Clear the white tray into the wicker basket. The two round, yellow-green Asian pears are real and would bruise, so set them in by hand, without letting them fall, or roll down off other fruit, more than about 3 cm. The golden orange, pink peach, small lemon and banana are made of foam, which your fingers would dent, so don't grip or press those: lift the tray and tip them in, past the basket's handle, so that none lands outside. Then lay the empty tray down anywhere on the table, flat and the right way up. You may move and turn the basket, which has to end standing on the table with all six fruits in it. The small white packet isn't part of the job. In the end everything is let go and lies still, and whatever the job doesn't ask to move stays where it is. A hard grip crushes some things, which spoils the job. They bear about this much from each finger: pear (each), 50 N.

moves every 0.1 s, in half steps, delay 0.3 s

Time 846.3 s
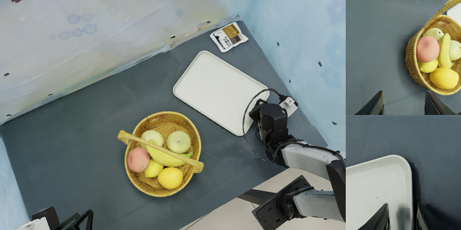C576 R581706311514563576575543450028 L451656223519571568587456521040

R517502471483498493500
R520490465485496494500
R526474459483498493500
R533472450482500492500
R531458435480500491500
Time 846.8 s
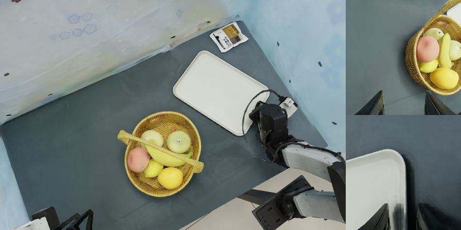C576 R581707309514566574575541449028 L451656223519571568587456521040

R528442426482500492500
R520430433488500493500
R515426446492500493500
R506434469498500496500
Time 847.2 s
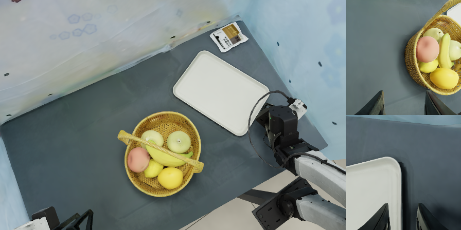C576 R584698304515567572575540448028 L451656223519571568587456521040

R503438488504500498500
R501460494
R502474497
R503478499
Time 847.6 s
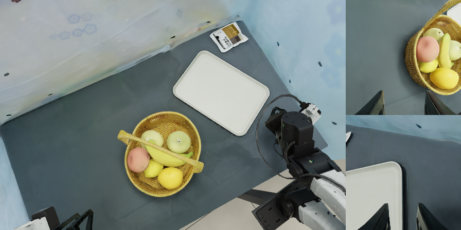C576 R586687298514566573575541448028 L451656223519571568587456521040

R502476501
R501474503
R501474503
R501474505
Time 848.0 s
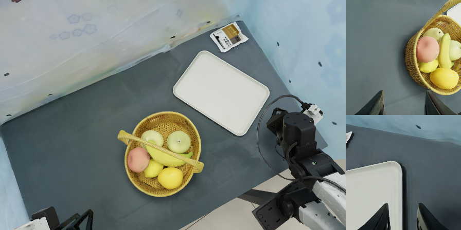C576 R586686297514567573576540448028 L451656223519571568587456521040

R505484503
R504494500
hold
hold
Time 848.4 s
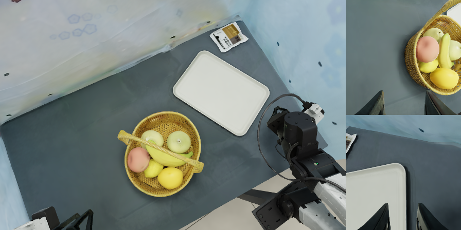C576 R585683297514566574576541449028 L451656223519571568587456521040

hold
hold
hold
hold
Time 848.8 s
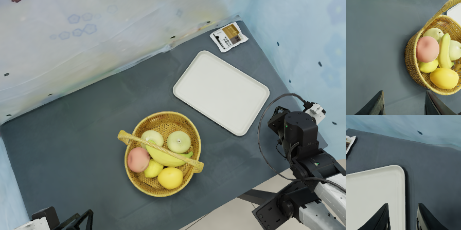C576 R586683297515566574576540448028 L451656223519571568587456521040

hold
hold
hold
hold
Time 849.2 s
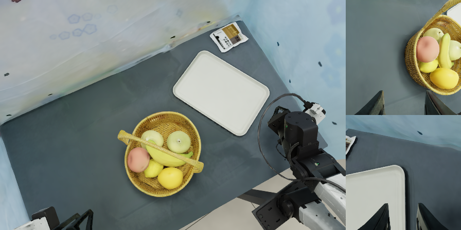C576 R586683297516566574576540448028 L451656223519571568587456521040

hold
hold
hold
hold
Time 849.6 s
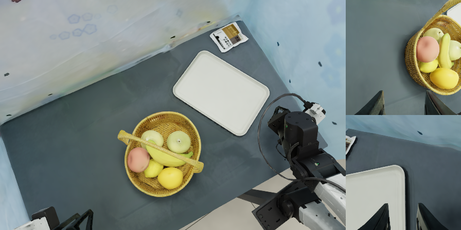C576 R586683297516566574576540448028 L451656223519571568587456521040

hold
hold
hold
hold
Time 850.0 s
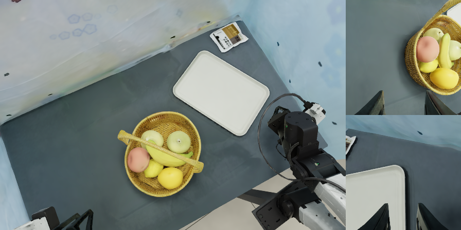C576 R586683297516566574576540448028 L451656223519571568587456521040

done
